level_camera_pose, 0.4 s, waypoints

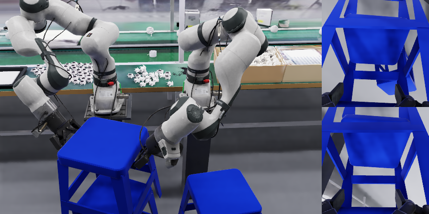R -96 851 934, -59 78 20, -32 0 -95, 89. L -350 853 1017, 58 79 -20, 32 0 95, 89. Camera 891, 0 54 84, 100 0 0
R476713483441578520468500405089 L412713504558579480532500595089

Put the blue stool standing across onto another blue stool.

R471710482440576526461500408089 L419709504560576475538501592089
